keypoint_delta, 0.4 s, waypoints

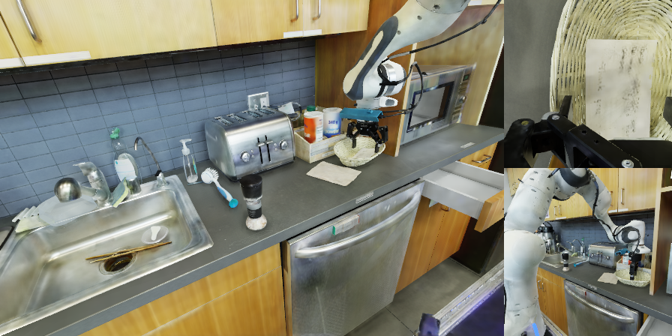R 406 406 895, 0 100 -4, -64 3 76, 87. Camera 450, -5 44 90, 99 10 0

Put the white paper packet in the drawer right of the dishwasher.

R498517507502503505502499506
